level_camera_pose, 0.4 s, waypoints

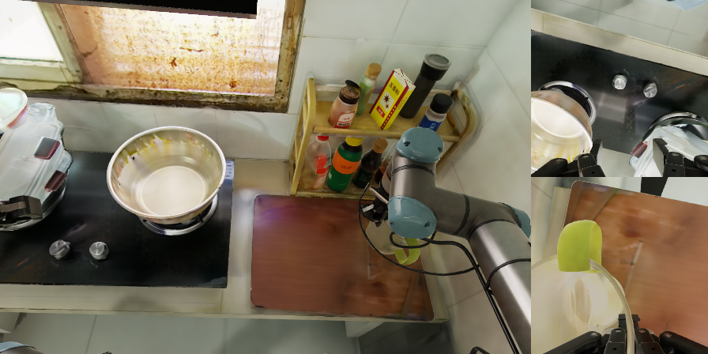R 348 754 397, 10 99 1, -98 10 -18, 6. L -367 512 255, -3 89 45, -96 10 -25, 56. Camera 919, 6 82 57, 100 -7 0
R587689349510599501402510482006 L408628314497589545404510475056

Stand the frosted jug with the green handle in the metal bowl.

R573665349510599503404510474000
